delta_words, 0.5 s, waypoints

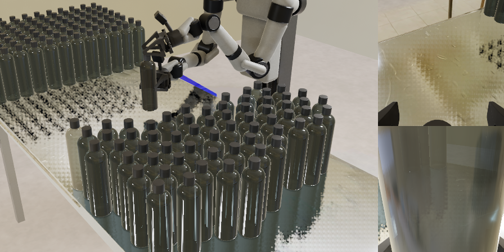R -150 689 1606, -37 2 -93, -93 0 37, 57. L -155 544 1610, -94 33 -13, -14 0 99, 59. Base. Camera 810, 0 47 88, 100 0 0

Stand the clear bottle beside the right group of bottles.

R left 2 up 11 near 1 tipnear 1 tipleft 1 close 40 L right 1 down 5 tipright 1 open 1
